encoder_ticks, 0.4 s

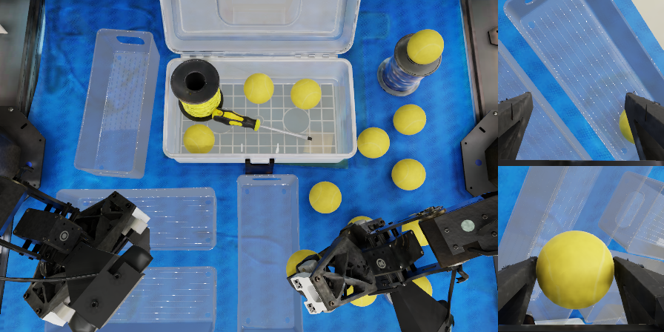R joints 24 -1 29 0 29 -98, -170 -74 138, -21 50 -84, -46 71 53, 52. L joints -24 -15 39 -18 42 20, -176 171 154, -35 -30 -88, -81 58 12, 62. Camera -137 10 678, 20 0 -98, 1 -100 0
2324,2040,2382,2048,2375,938,52,1776,1874,2491,1847,2528,2276,62

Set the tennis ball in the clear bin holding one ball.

2249,2057,2384,2065,2197,1209,47,1824,1837,2544,1947,2271,1928,62
